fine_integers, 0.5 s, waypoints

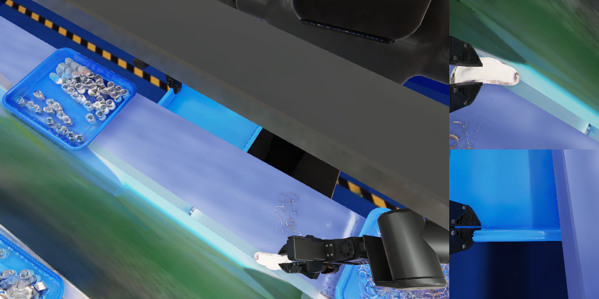R -76 -487 -80, 23 27 -93, -9 -95 -30, 3. L 327 108 39, 21 -43 -88, -91 -42 -1, 23. Camera 452 -5 867, -37 -19 -91, -45 89 0
-7586,-48746,-7953,-28240,1755,-3132,295,32667,10787,3885,23754,-15219,6143,2343

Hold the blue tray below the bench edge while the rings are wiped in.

-2318,-43720,-7662,-28245,1623,-3236,0,31611,10916,3916,22608,-16644,5814,880
